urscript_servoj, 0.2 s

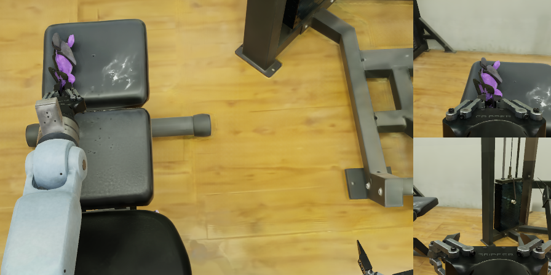R joints -96 79 33 129 10 -14 -3, 424 -208 125, 96 15 -25, 15 -99 -1, 104. L joints 10 -61 11 -45 -53 17 -11, 829 382 42, 87 9 -48, 11 -99 0, 12. Camera 177 126 1088, 43 -3 -90, -8 -100 0
servoj([-1.6726, 1.3809, 0.5826, 2.2488, 0.1753, -0.2513, -0.0597]) # right
rq_move(0) # right
servoj([0.1809, -1.0667, 0.1901, -0.7901, -0.9303, 0.2931, -0.1917]) # left
rq_move(226) # left

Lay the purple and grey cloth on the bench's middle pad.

servoj([0.2146, -1.0503, 0.1859, -0.8298, -0.9408, 0.3076, -0.2057]) # left
rq_move(255) # left
